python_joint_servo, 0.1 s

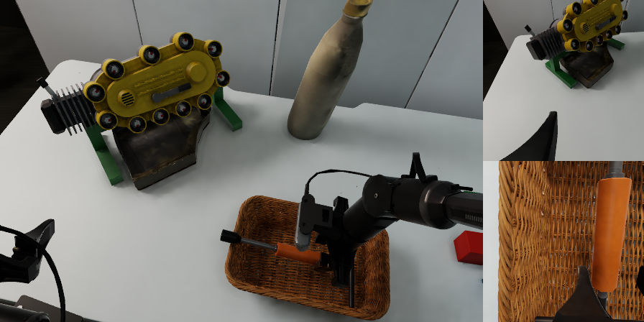R joints 26 103 -48 19 35 -77, 246 -117 68, -1 25 -97, 100 0 -2, 50. L joints -1 1 -30 4 64 -1, 107 320 300, 85 5 -52, 2 -100 -7, 100. Camera -54 -6 715, 60 9 -79, 18 -98 2
right.servo_j([0.452, 1.790, -0.845, 0.333, 0.602, -1.336])
right.gripper.move(0.050)
left.servo_j([-0.022, 0.012, -0.524, 0.064, 1.114, -0.010])
left.gripper.move(0.100)

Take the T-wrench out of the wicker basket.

right.servo_j([0.465, 1.846, -0.827, 0.368, 0.527, -1.368])
right.gripper.move(0.030)
